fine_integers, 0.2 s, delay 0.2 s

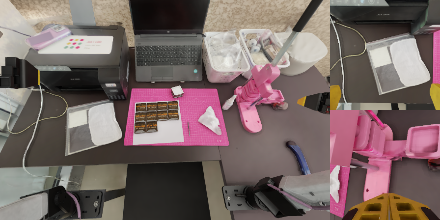R 299 -524 155, 56 40 -72, 9 -90 -43, 0. L 285 358 313, 47 2 -88, 2 -100 -1, 94. Camera 56 0 562, 48 -3 -88, -3 -100 2
29921,-52436,15456,-25625,699,-8179,0,28525,35759,31258,-30329,-213,-7550,9417

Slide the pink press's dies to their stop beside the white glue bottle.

34077,-57095,14908,-24663,935,-8791,0,28522,35752,31260,-30333,-210,-7551,9440
